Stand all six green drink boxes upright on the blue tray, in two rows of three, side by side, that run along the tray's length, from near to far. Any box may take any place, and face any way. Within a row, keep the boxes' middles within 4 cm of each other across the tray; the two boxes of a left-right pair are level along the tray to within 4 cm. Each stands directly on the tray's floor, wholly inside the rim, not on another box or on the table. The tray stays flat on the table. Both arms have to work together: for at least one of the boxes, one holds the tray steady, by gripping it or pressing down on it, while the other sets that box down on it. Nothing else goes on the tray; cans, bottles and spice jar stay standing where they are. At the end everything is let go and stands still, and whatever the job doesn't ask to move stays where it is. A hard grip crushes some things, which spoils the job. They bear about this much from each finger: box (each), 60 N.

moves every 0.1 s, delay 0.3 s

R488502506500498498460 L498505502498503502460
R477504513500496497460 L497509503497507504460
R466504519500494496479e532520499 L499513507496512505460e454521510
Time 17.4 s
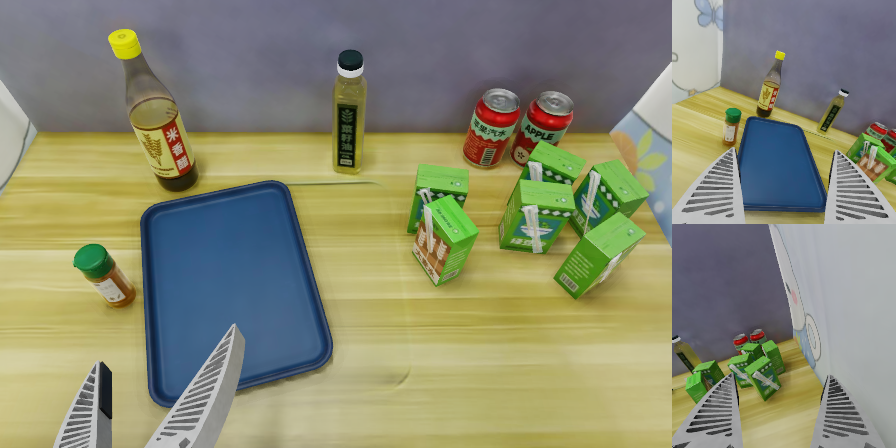C554 R595599291502535593595530487119e556561136 L460603290499540592595472513119e476558128

R461505522499493495500e537527504 L497518509494516507460e439523516
R449506527499490493500 L497521510493518509460
R444507532500490492500 L499520511494518509460
R442506534501489492500 L497520510495518509473
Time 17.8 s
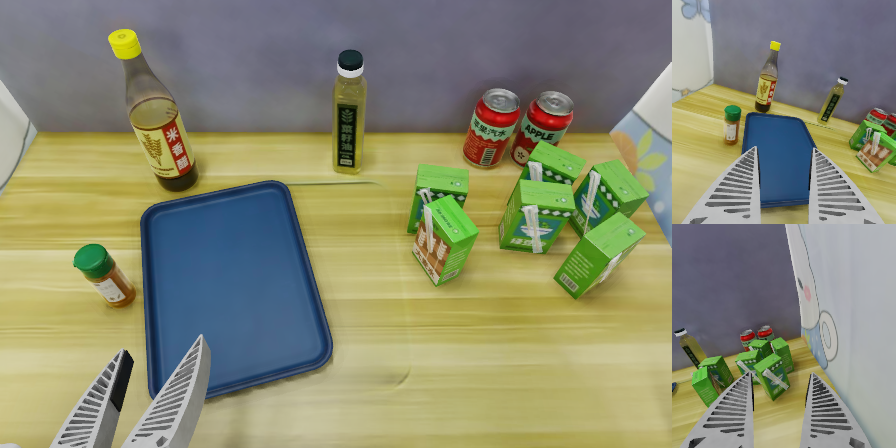C554 R580602299496537593597524494078e563569139 L457610292510548587598482499035e462564133

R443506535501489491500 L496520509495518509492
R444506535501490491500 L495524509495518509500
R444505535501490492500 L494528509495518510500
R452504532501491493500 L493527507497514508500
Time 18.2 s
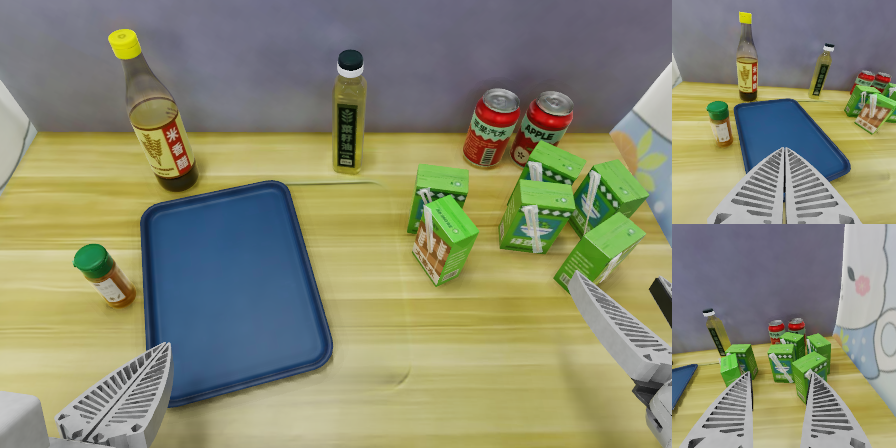C554 R560605310488538592599514507078e570581148 L455618295522555580597493478000e443568142

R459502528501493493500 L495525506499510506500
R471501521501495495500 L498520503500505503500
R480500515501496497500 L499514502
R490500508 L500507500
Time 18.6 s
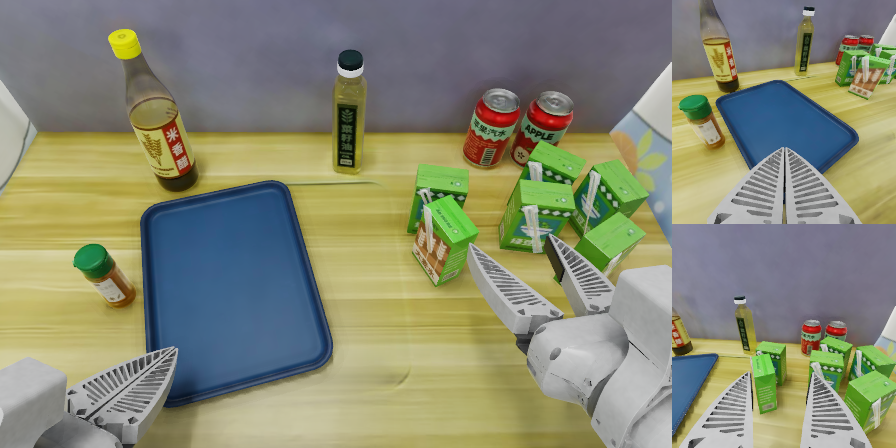C554 R539608321481540590598504519078e571592164 L453629297531562572592501460000e428566150

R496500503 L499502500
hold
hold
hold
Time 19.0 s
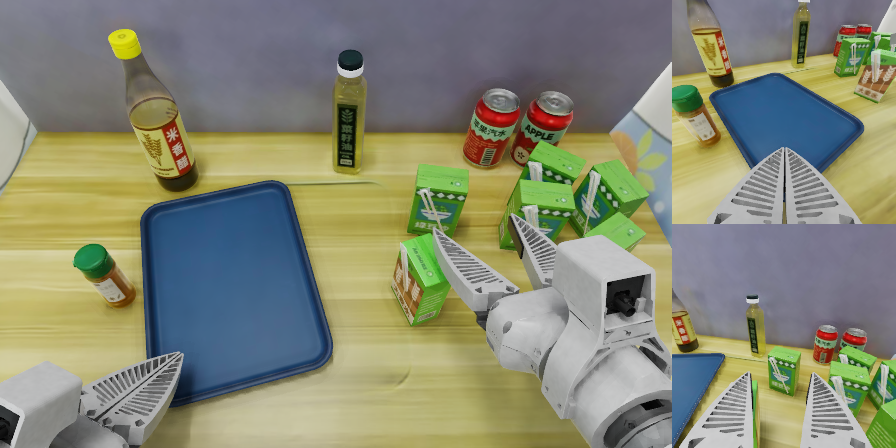C554 R535608325479539589597502522078e571595171 L453632297532562572591501459000e426566151

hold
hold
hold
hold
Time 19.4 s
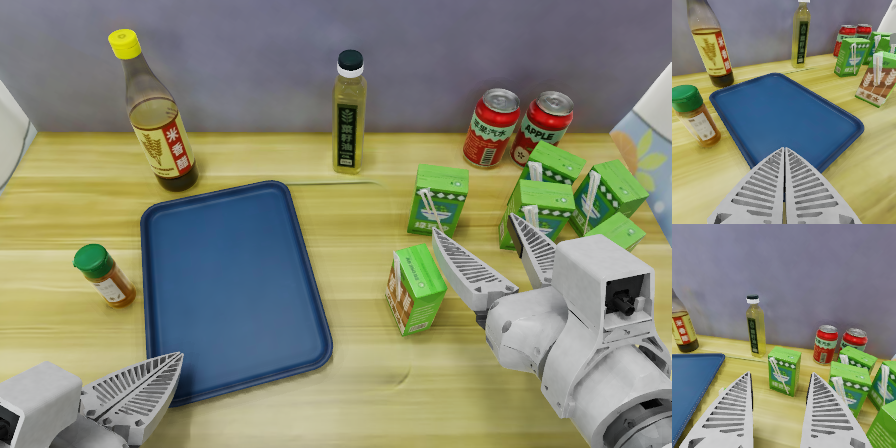C554 R535609325479540589597502522078e571595170 L453632297532562572591502459000e426566151

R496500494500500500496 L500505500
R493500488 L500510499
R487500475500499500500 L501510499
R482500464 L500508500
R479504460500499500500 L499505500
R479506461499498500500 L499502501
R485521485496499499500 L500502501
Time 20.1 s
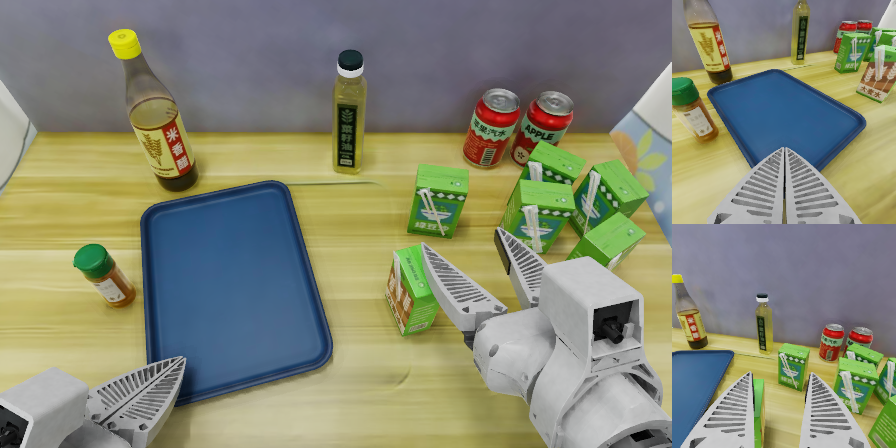C554 R528608316477539589597501524074e572592164 L453636297532562572591502458000e426566152

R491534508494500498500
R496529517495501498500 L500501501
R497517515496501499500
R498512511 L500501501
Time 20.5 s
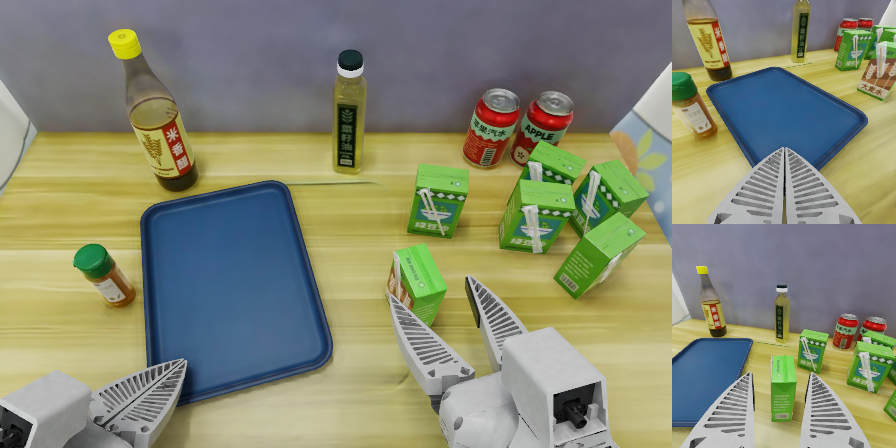C554 R521617309476544586596501526074e573589158 L453637297532562572591502458000e427566152

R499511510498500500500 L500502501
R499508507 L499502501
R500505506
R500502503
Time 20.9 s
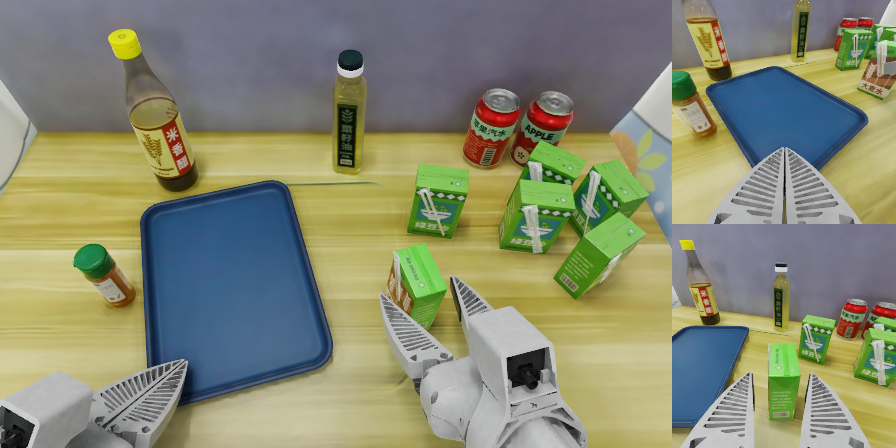C554 R520623314477548584597501526074e569592164 L453637297532562572591502458000e427567152

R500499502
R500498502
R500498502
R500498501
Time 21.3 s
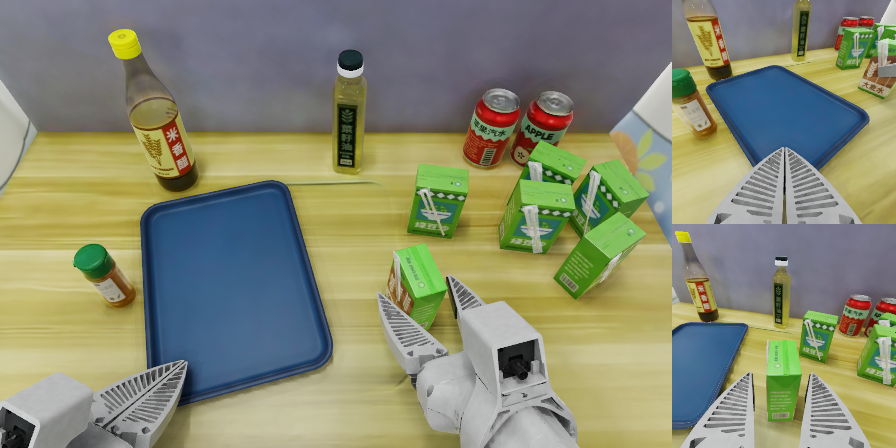C554 R520625315477549584597501526074e568592166 L453638297532562572591502458000e427567152

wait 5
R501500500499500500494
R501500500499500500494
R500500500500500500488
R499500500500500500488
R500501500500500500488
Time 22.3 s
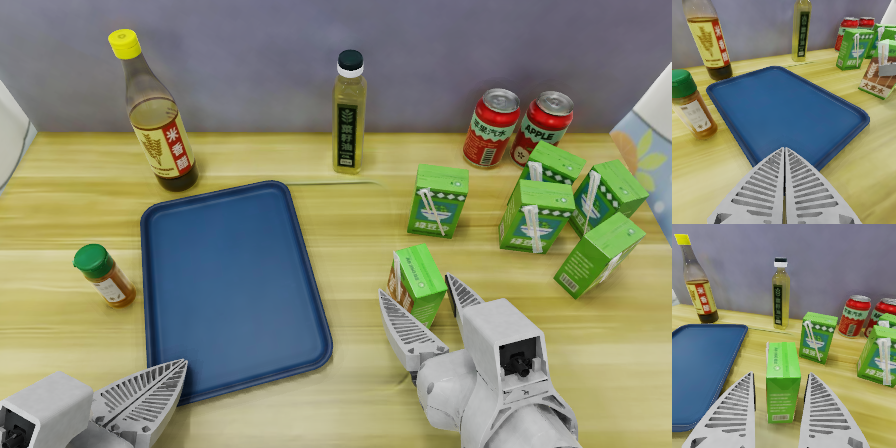C554 R520624315477549584597501526068e568592166 L453638297532562572591502459000e427567152

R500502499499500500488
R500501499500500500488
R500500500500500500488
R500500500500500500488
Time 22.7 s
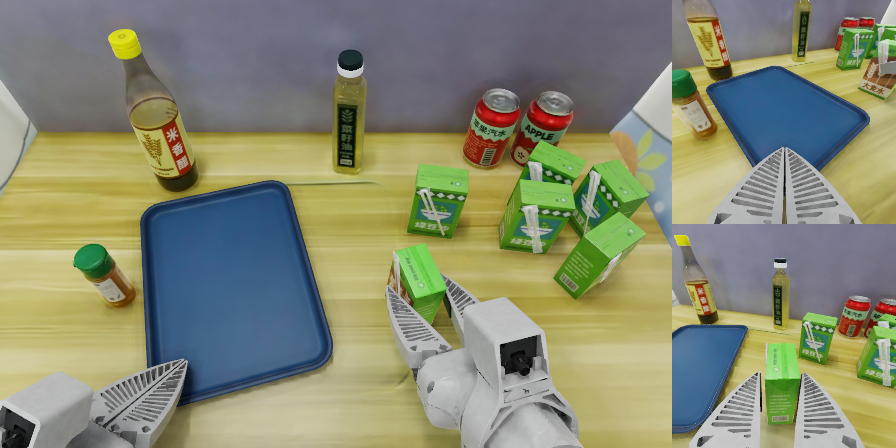C554 R520624315477549584597501526047e568592166 L453638297532562572591502459000e427567152

R500500500500500500488
R500500500500500500488
R500500500500500500494
R500500500500500500494
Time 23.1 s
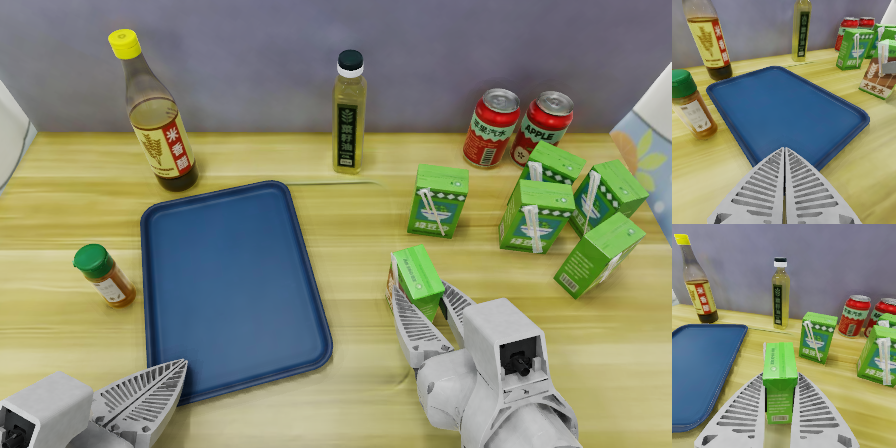C554 R520624315477549584597501526038e568592166 L453638297532562572591502459000e427567152

R500495500500500500494
R500490500500500500504
R499479501
R499471502
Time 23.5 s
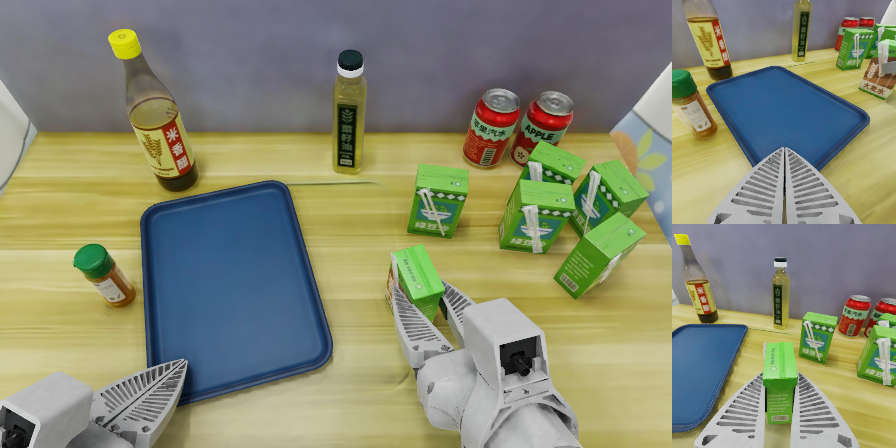C554 R520624315477549584597501526038e568592166 L453638297532562572591502459000e427567152

R500478502
R501490502
R501496502
R500497502
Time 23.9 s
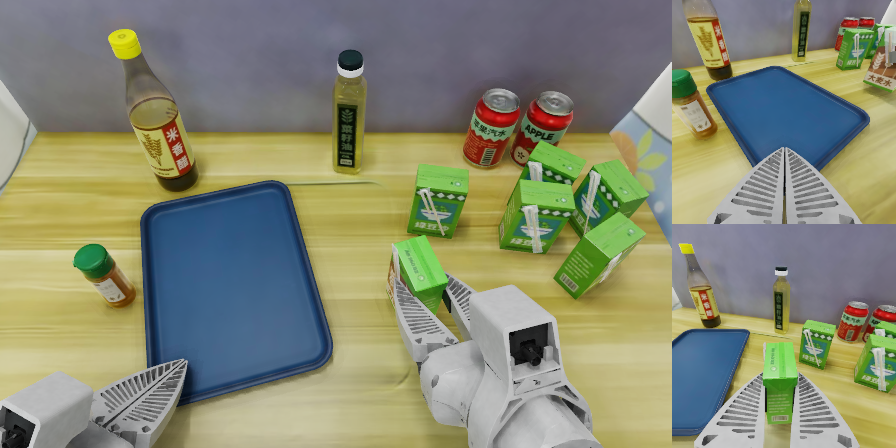C554 R520617315477549584597502526038e566592168 L453638297532562572591502459000e427567152

R500497501
R500497501
R500497501
R501498501
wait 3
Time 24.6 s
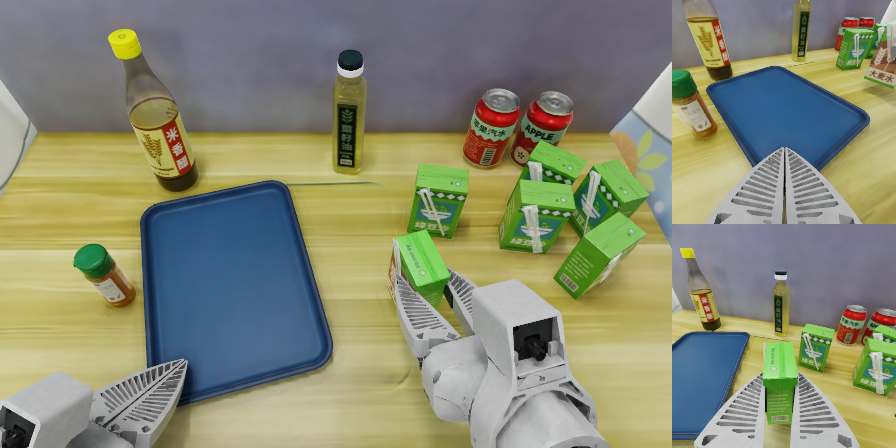C554 R520616315477549584597501526038e566593169 L453638297532562572591502459000e427567152

R489500505500497500500 L500501500
R478500509500494500500 L500502500
R456501515500489500500 L500502500
R442501520500486500500 L500502500
R436499523500484500500 L500502499
R437498524500484500500 L500502499
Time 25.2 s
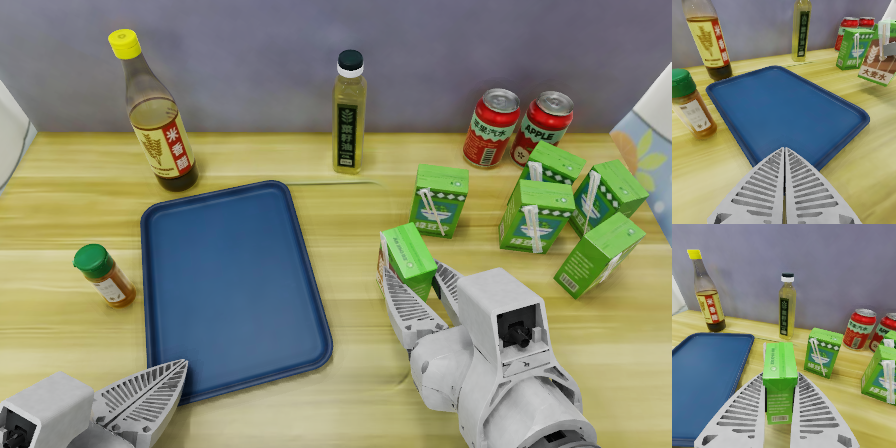C554 R512616318471549582594501533038e565595176 L453638297532562572591502458000e427567152

R437498524500484500500 L500502499
R437498524500484500500 L500502499
R437498525500484500500 L500502499
R437496526501484501500 L500502499
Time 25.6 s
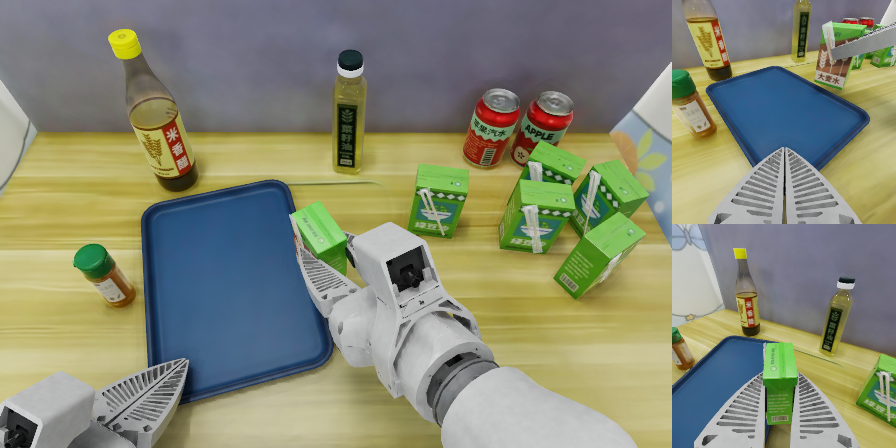C554 R487617327454549574585501553038e562597195 L453638298532562572591502458000e427567152

R437495525501484501500 L499502499
R437495524501484500500 L499502499
R448498521501487500500 L500502499
R459500517501490500500 L500502499
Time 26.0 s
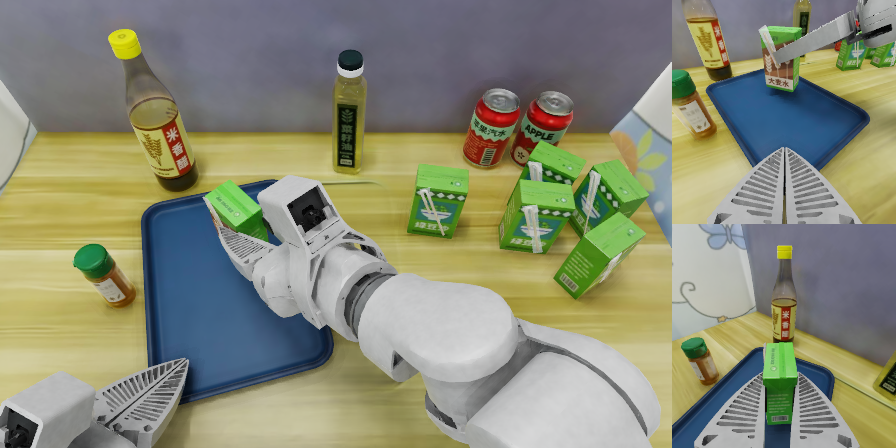C554 R459618337437550560569502572038e557593218 L453638298532561572591502458000e427567152

R476508509500494500500 L500502499
R487513504500497501500e504496513 L499502498
R495513500e508500508 L499502498
R502510503 L499502498
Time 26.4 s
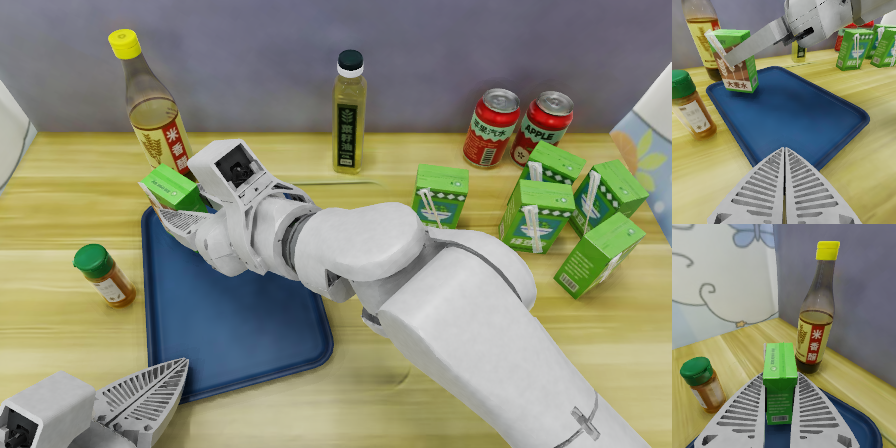C554 R446620343431549553561500579038e554588230 L453638298532561572591502458000e427567152

R502504501 L500502499
R500502499 L500502499
L499502499
R499502499 L499502499
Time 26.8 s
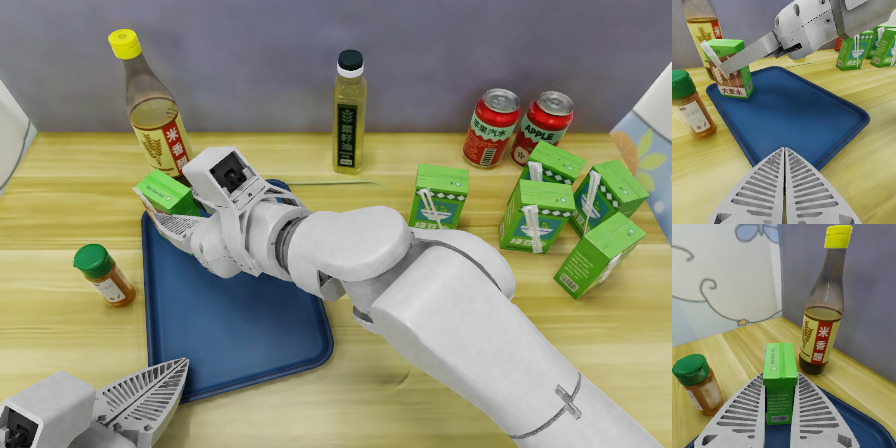C554 R445623343430549552560501580038e555587232 L453638298532561572591502458000e427567152

R499502499 L500502499
R500502498 L500502498
R500501498 L499502498
L499502499
L500502499
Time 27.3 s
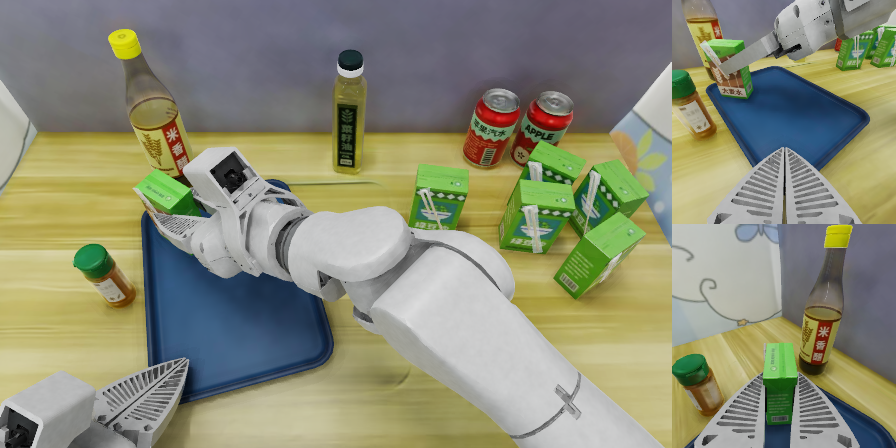C554 R445623343430549552560501580038e555587232 L453638298532561572591502458000e427567152

L500502499
L499502498
L499502498
L500501499
R500501500500500500540 L500502499
R500501500500500500540 L499502498
R500501500500500500540 L499502498
R500501500500500500538 L500502499
R500501500500500500528 L500502499
R500500500500500500512 L499502499
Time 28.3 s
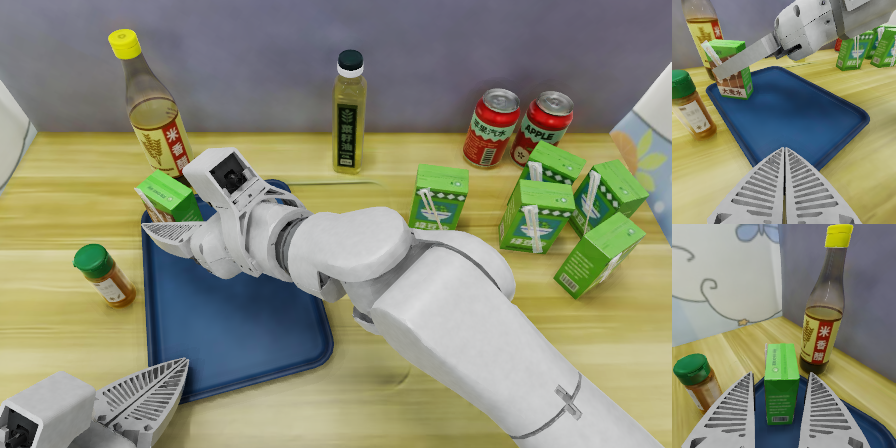C554 R445623343430549552560501580082e555587232 L453638298532561572591502458000e427567152

L499502498
L500502498
L500502499
L499502499
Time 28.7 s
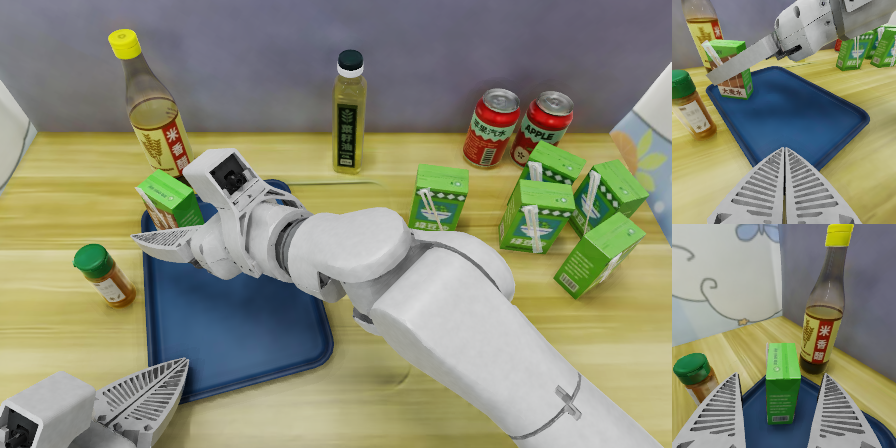C554 R445623343430549552560501580109e556588232 L453638298532561572591502458000e427567152

R506488496501500502500 L499502499
R512476491502500503500 L500502498
R520469487503500504500 L500502498
R525466485504500505500 L499502499
R544477486503506504500 L499502499
R561489488501511502500 L500502499
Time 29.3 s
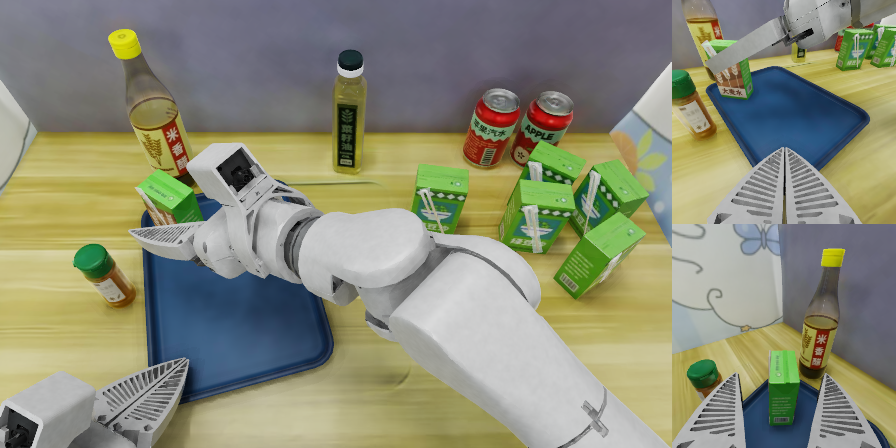C554 R448614340428544553560501580109e560591228 L453638298532561572591502458000e427567152

R570501490499514501500 L500502498
R571505491499515500500 L499502498
R572507490499515499500 L499502499
R572506490499515499500 L500502499
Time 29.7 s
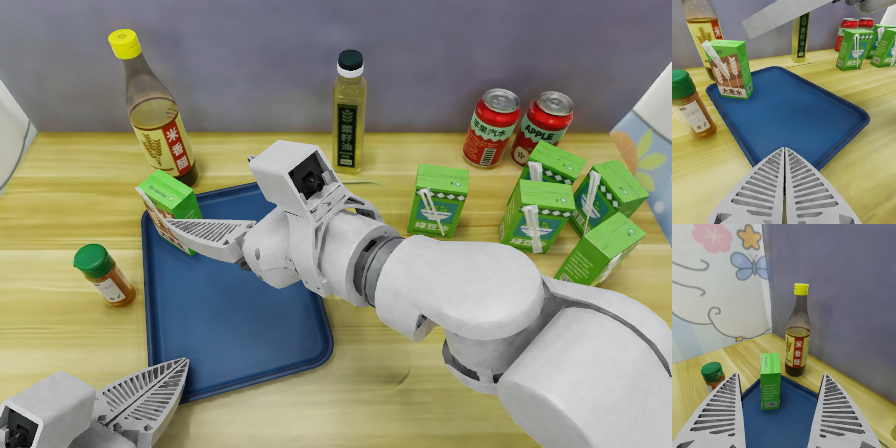C554 R469606336433539563569501572109e568597216 L453638298532561572591502458000e427567152

R572506490499516499500 L500502498
R571506490499516500500 L499502498
R570506489499515500500 L499501499
R570505490500515499500 L500501499
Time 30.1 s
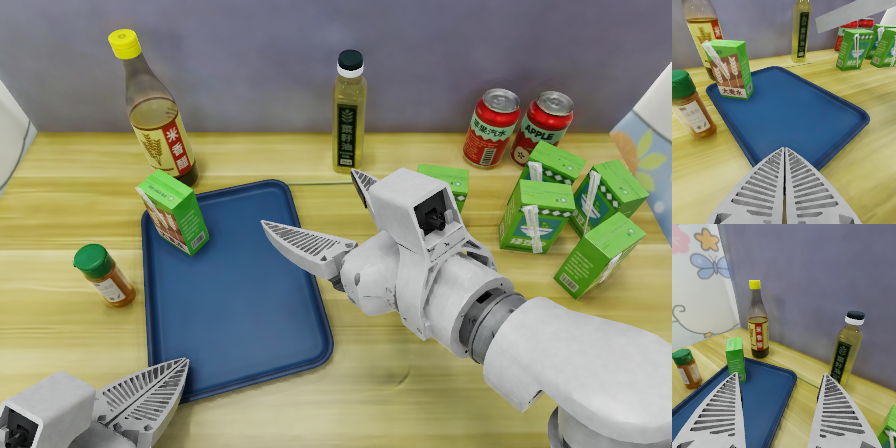C554 R501607332450539577584501554109e575600197 L453638298532561572591502458000e427567152

R570504490500515499500 L500502498
R571503490499515500500 L499502498
R571503490499515500500 L499502499
R570503491500515500500 L500502499
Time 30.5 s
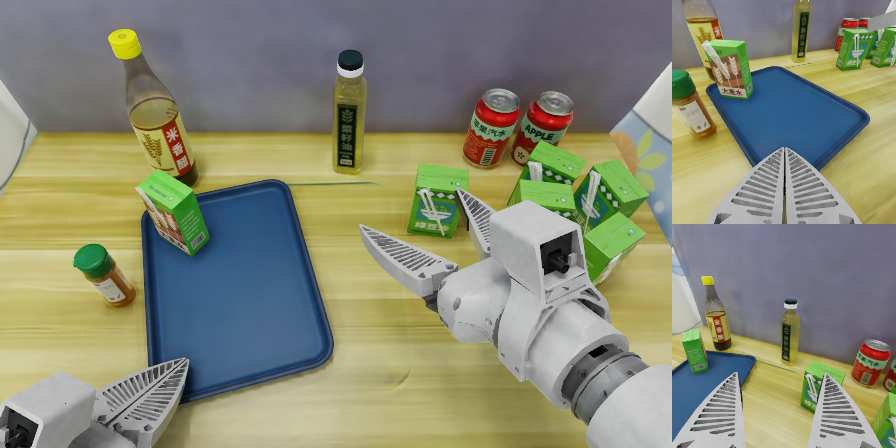C554 R525608329465539585593501537109e578599183 L453638298532561572591502458000e427567152

R569503491500516500500 L500502498
R570502490500516500500 L499502498
R562501491500514500500 L499502499
R553502492500512500500 L500502499
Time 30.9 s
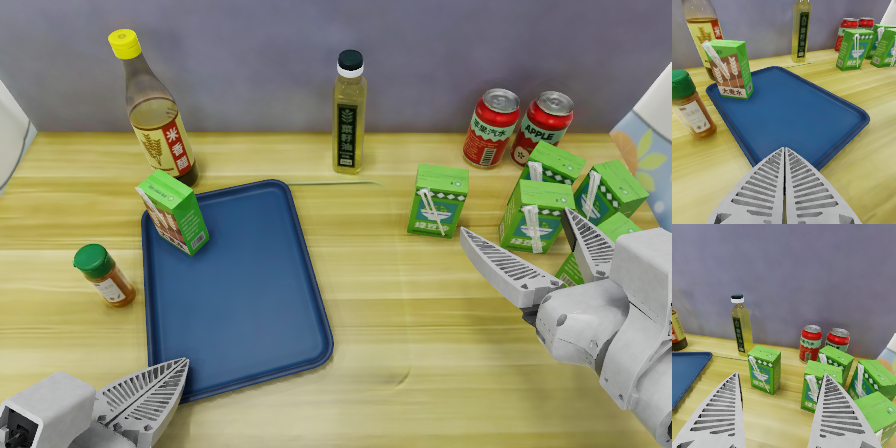C554 R553609326484539590599501517109e578596170 L453638298532561572591502458000e427567152

R539501495500508500500 L500502499
R528500496500506500500 L499502498
R513499498 L499502498
R506499500 L500502499
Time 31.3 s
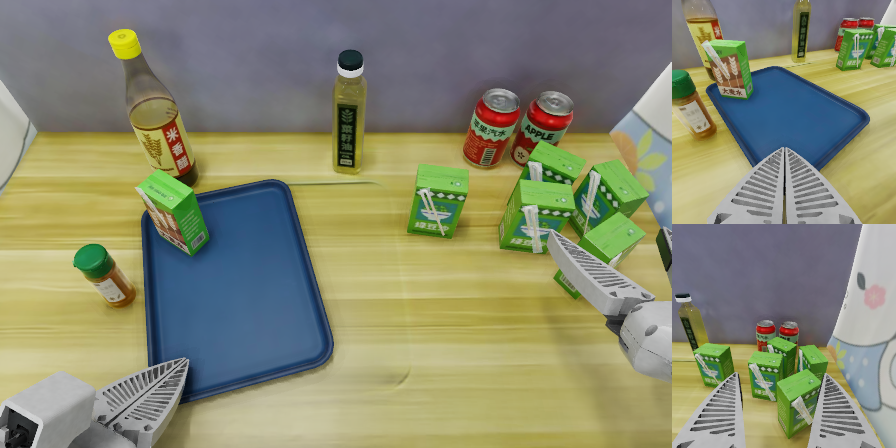C554 R574609323499539592600501501109e576593164 L453638298532561572591502458000e427567152

R504499501 L500501499
R503499500 L499502498
R503499500 L499502498
R503499500 L500502499
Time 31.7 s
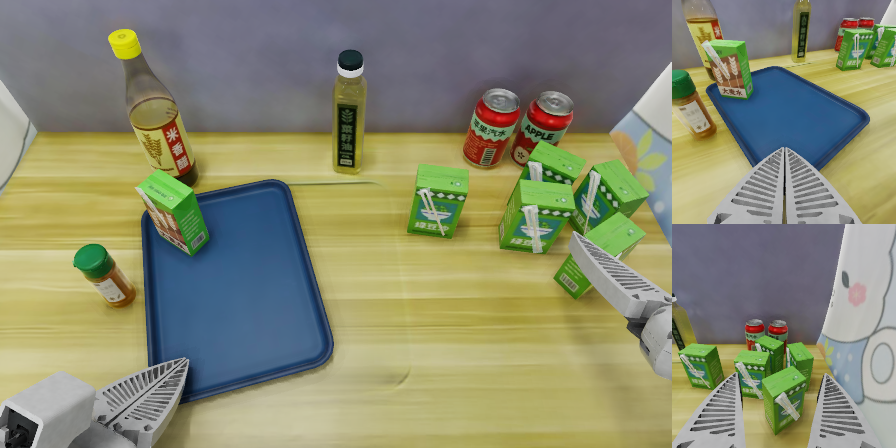C554 R577609322501539592600501498109e575592163 L453638298532561572591502458000e427567152

R503499501 L500502499
R502499501 L499502498
L499502498
L500502499
L500502499
L499502498
L499502498
L500502499
L500502499
R500505503498500500500 L499502498
R501509507 L499503498
R501520515496500501500 L500503499
R499529521494499501500 L500503499
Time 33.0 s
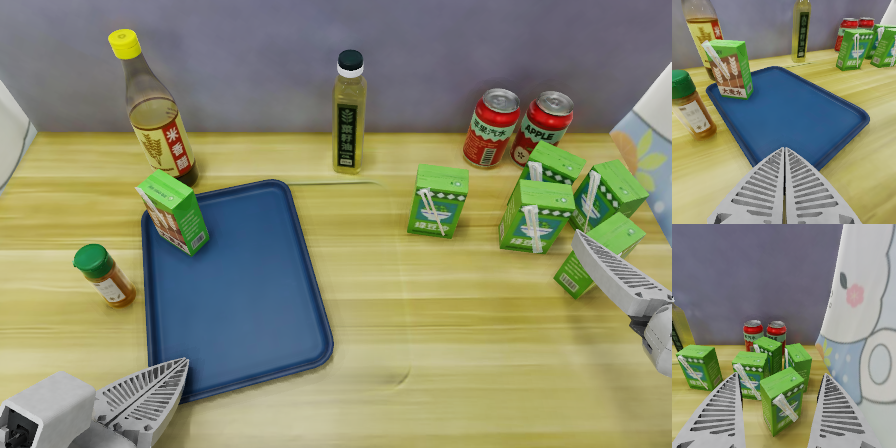C554 R577609323501540592600501498109e575593165 L453638298532561572591502458000e427567152

R497525519495499501500 L499503498
R497518515497499501500 L499503498
R497515511497499501500 L499503498
R497513509 L499503498
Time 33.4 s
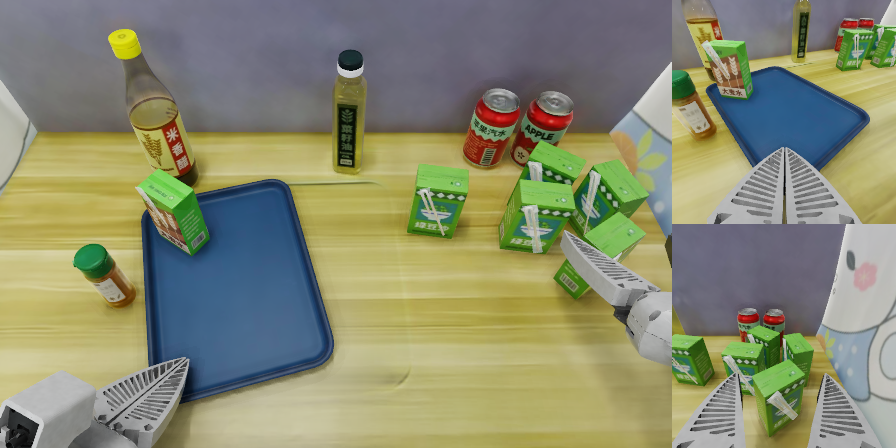C554 R579618329502546589600501498109e574596172 L453638298532561572591502458000e427567152

R497509506 L499503498
R497505504499500500500 L499503498
R497502503 L499503498
R497501501 L499503498
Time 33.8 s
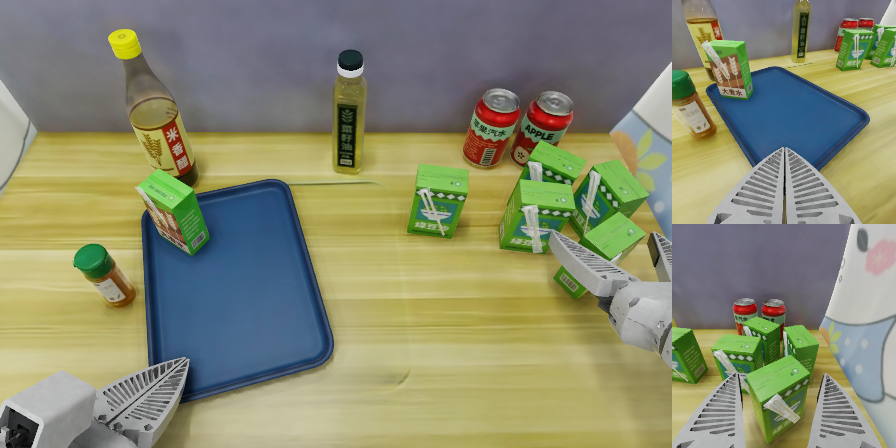C554 R579624333502548588600501498109e573597177 L453638298532561572591502458000e427567152

R497501500 L499503498
R497501500 L499503498
R497501500 L499503498
L499503498
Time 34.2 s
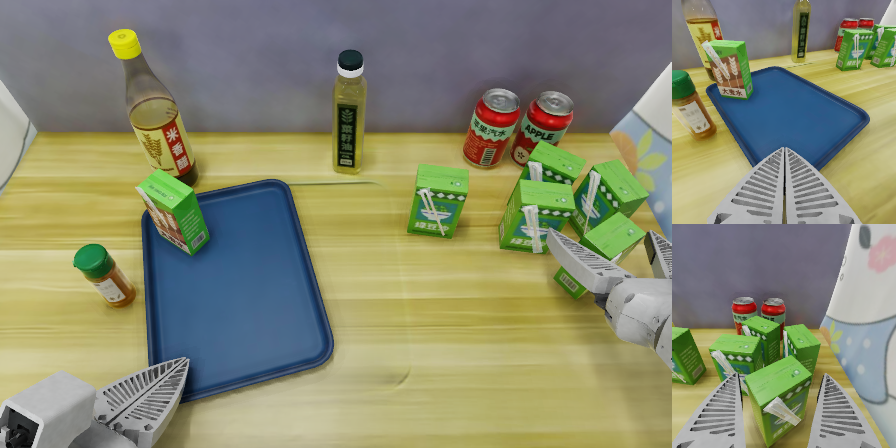C554 R578624333502549587600501497109e573598179 L453638298532561572591502458000e427567152

L499503498
L499503498
L499503498
L499503498
L499503498
L499503498
L499503498
R500500500500500500494 L499503498
R500500500500500500494 L499503498
R500500500500500500488 L499503498
R500500500500500500488 L499503498
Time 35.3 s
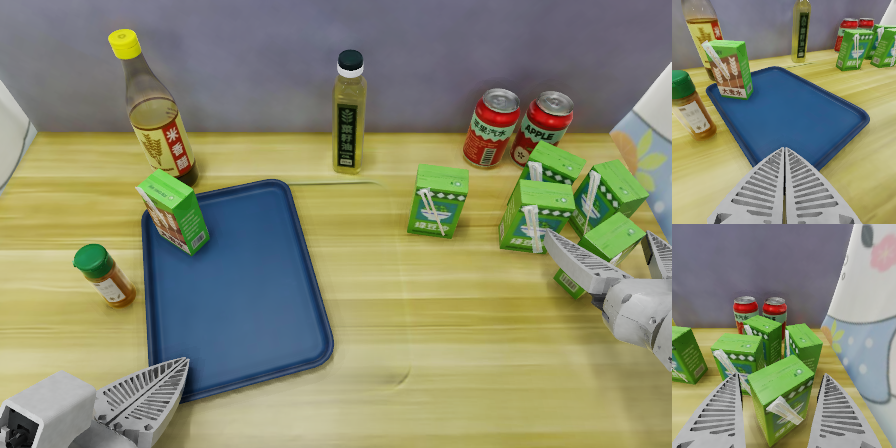C554 R578624333501549587600501498107e573598179 L453638298532561572591502458000e427567152

R500500500500500500488 L499503498
R500500500500500500488 L499503498
R500500500500500500488 L499503498
R501500500500500500488 L499503498
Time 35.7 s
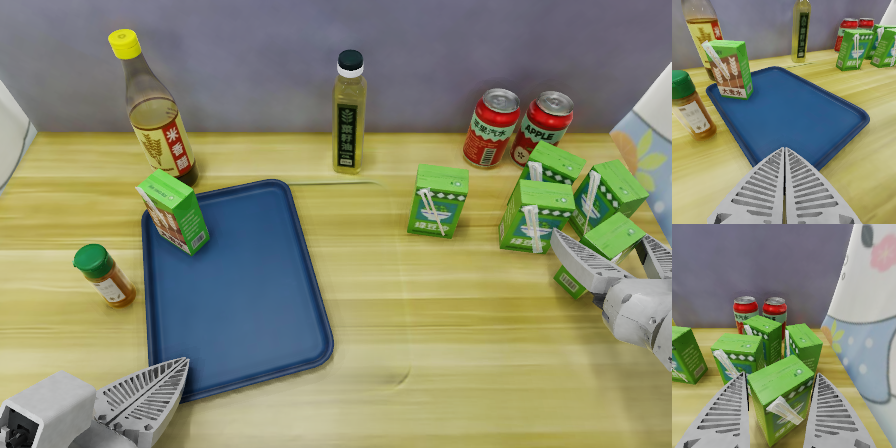C554 R578624333501549587600501498088e573598179 L453638298532561572591502458000e427567152

R500500500500500500488 L499503498
R500500500500500500488 L499503498
R500500500500500500494 L499503498
R500500500500500500494 L499503498
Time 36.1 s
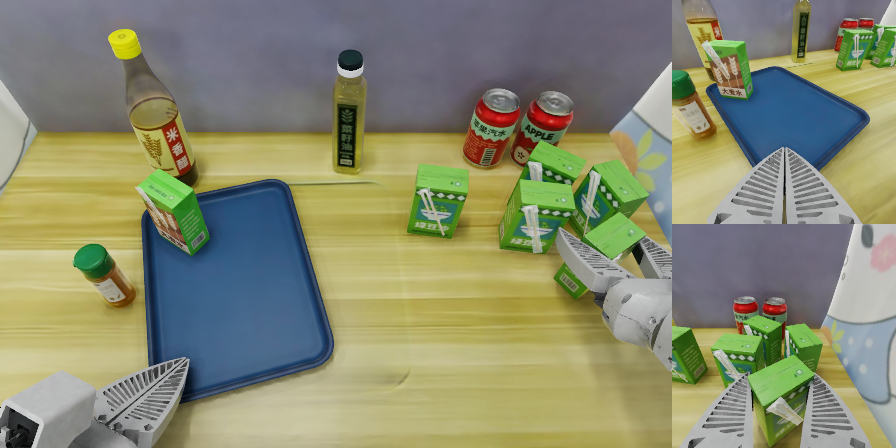C554 R578624333501549587600501498078e573598179 L453638298532561572591502458000e427567152

R500495500500500500494 L499503498
R500490500500500500504 L499503498
R500479501 L499503498
R500471501 L499503498
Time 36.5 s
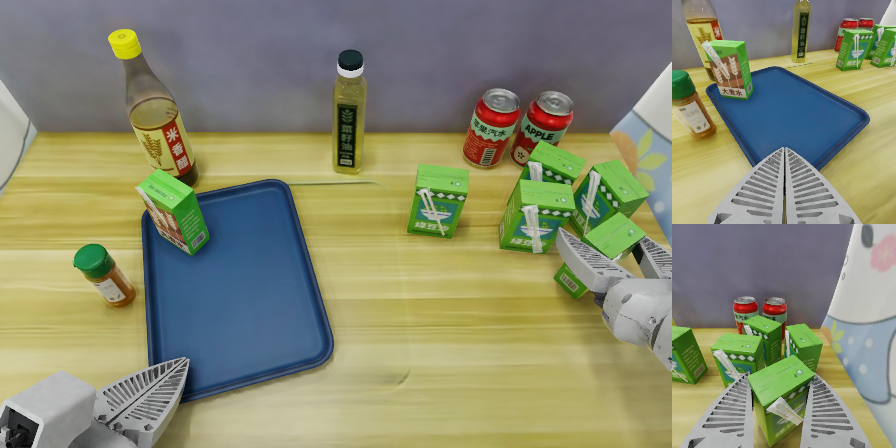C554 R578624333501549587600501498078e573598179 L453638298532561572591502458000e427567152

R500478502 L499503498
R500490502 L499503498
R500496501 L499503498
R500497501 L499503498
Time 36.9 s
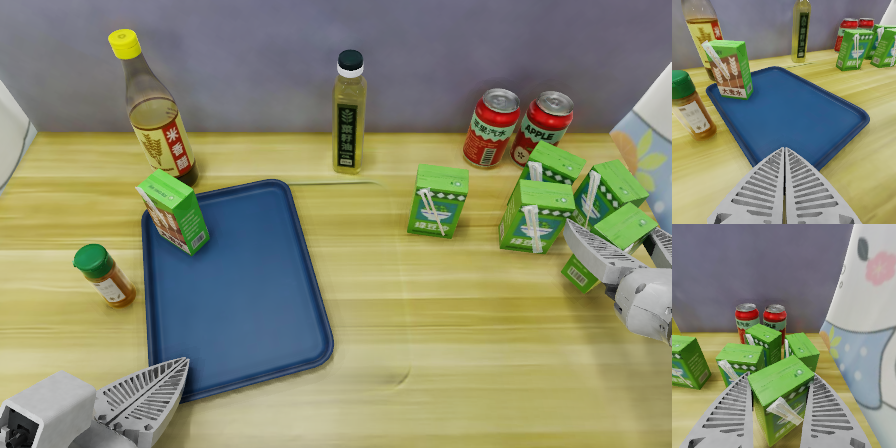C554 R578617333501549587600501498078e572598182 L453638298532561572591502458000e427567152

R500497501 L499503498
R500497501 L499503498
R500497501 L499503498
L499503498
L499503498
L499503498
L499503498
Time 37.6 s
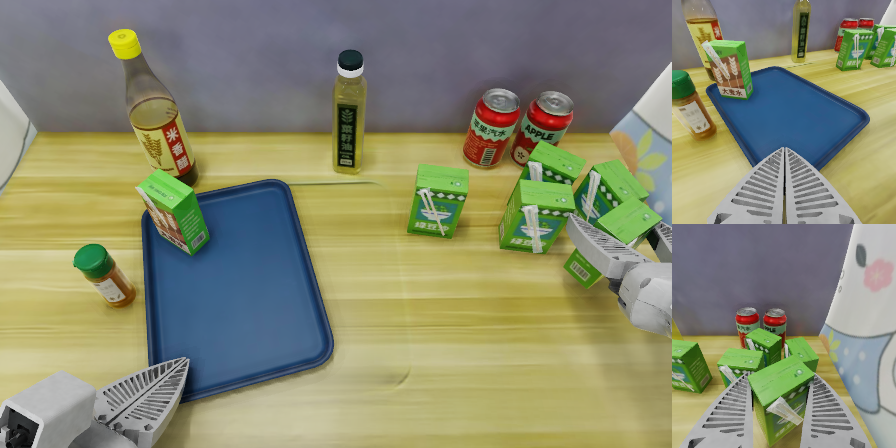C554 R578616333502549587600501498078e572598182 L453638298532561572591502458000e427567152

L499503498
L499503498
R491500491 L499503498
R482500482 L499503498
R467502466 L499503498
R458503455 L499503498
R447504461499496501500 L499503498
R443505472499493500500 L499503498
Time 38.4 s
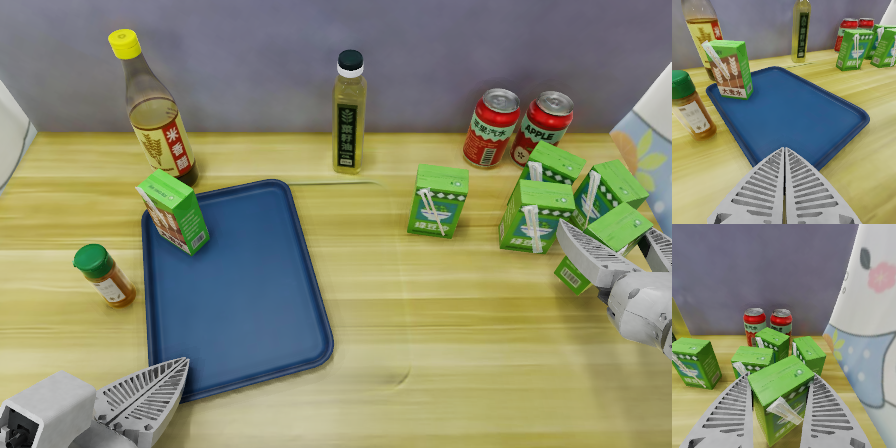C554 R570615327502548588600501498078e570596175 L453638298532561572591502458000e427567152

R440503497499488500500 L499503498
R439504517499484500500 L499503498
R437500528500481500500 L499503498
R435499529501481500500 L499503498
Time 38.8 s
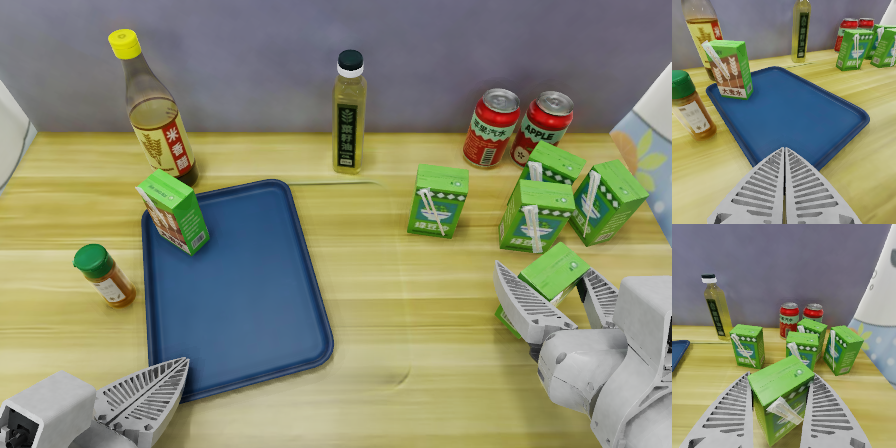C554 R547616317493549587600502507078e569593167 L453638298532561572591502458000e427567152

R436499530501481499500 L499503498
R436499530501481499500 L499503498
R437498530501481500500 L499503498
R436499530500481500500 L499503498
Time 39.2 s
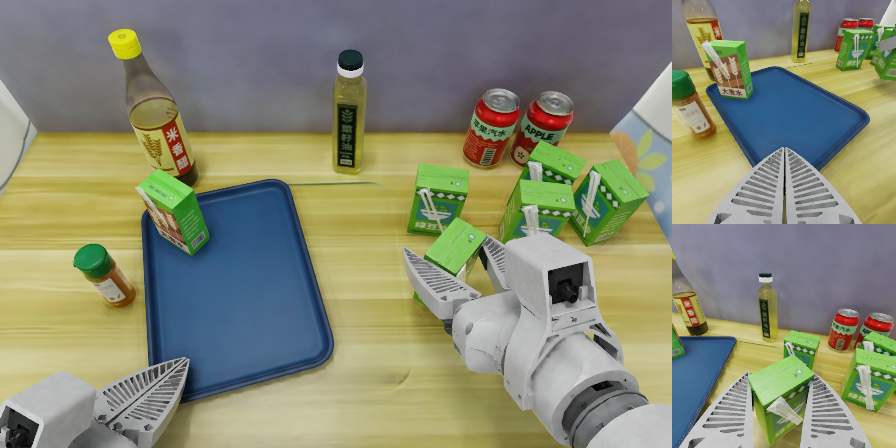C554 R521617327470549582594502533078e570598185 L453638298532561572591502458000e427567152

R437497531501482500500 L499503498
R437495532501482500500 L499503498
R436495531501482500500 L499503498
R437494532501482500500 L499503498
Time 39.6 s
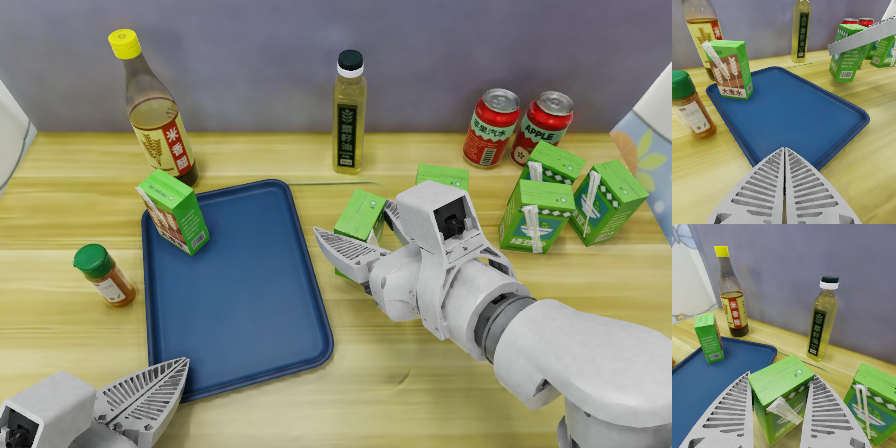C554 R495618338450550571582502557078e570599208 L453638298532561572591502458000e427567152

R448496527501485500500 L499503498
R459498524502488500500 L499503498
R475507514501492501500 L499503498
R488513507500496501500 L499503498
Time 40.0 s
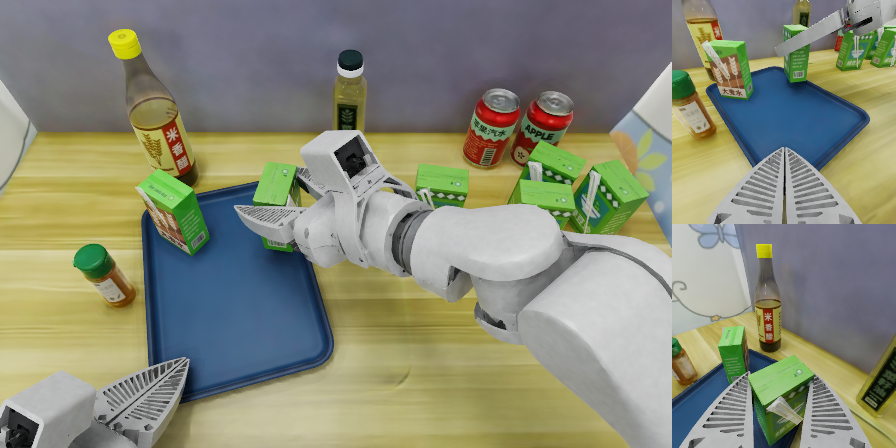C554 R471618349435550557566502575077e568593229 L453638298532561572591502458000e427567152

R496514501 L499503498
R498509499 L499503498
R498503499 L499503498
R499502498 L499503498
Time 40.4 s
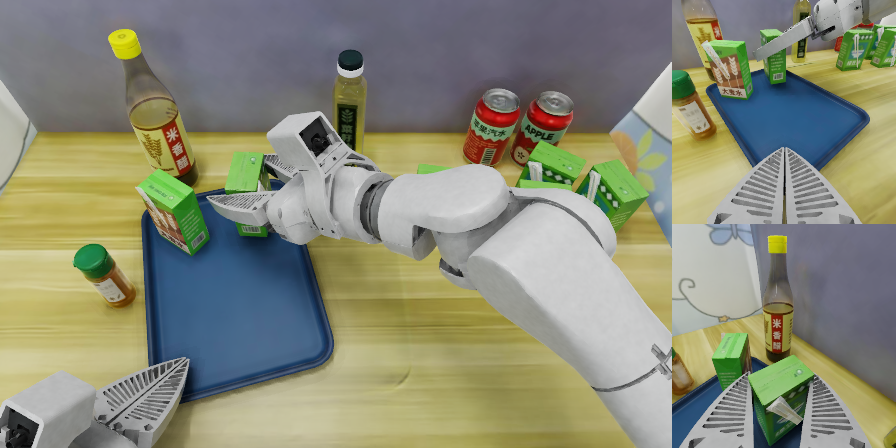C554 R465622353431549553561501579077e567589237 L453638298532561572591502458000e427567152

R499501498 L499503498
R499501498 L499503498
R499501498 L499503498
R499501498 L499503498
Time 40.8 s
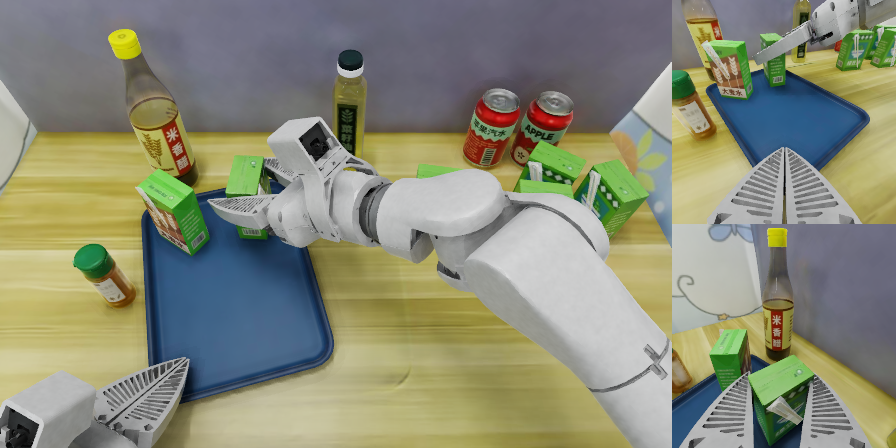C554 R464623353430549552561501579077e567589237 L453638298532561572591502458000e427567152

L499503498
L499503498
L499503498
L499503498
L499503498
L499503498
L499503498
R500500500500500500520 L499503498
R500500500500500500520 L499503498
R500500500500500500513 L499503498
L499503498
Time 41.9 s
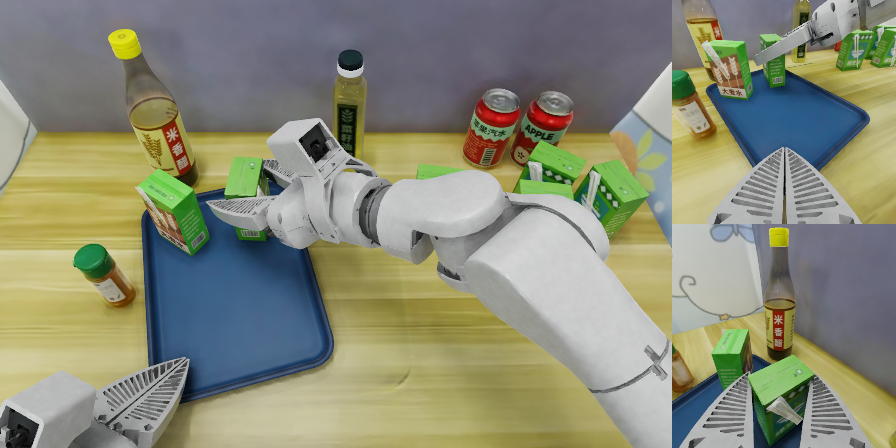C554 R464623352430549552560502580083e567590237 L453638298532561572591502458000e427567152

L499503498
L499503498
L499503498
R507489495502500502500 L499503498
